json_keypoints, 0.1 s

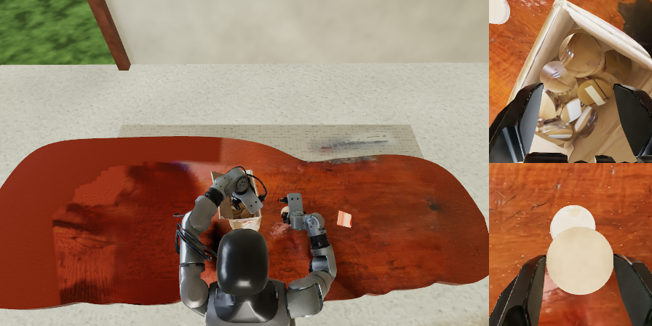R 343 -164 77, 54 2 -84, 2 -100 -1, 49. L 340 12 172, -5 -15 -99, -60 79 -9, 56. Camera -127 -7 1117, 57 2 -82, 2 -100 -2
{"right": {"points": [278.2, -166.3, 177.4, 342.6, -129.6, 76.9, 343.8, -198.6, 76.1]}, "left": {"points": [345.9, 29.8, 290.6, 316.7, 42.2, 168.8, 362.8, -18.1, 175.4]}}

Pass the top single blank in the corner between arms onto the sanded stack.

{"right": {"points": [279.5, -165.0, 177.5, 344.1, -133.1, 76.5, 344.6, -196.1, 76.6]}, "left": {"points": [347.1, 32.3, 291.1, 319.9, 47.5, 169.3, 365.5, -11.7, 174.8]}}
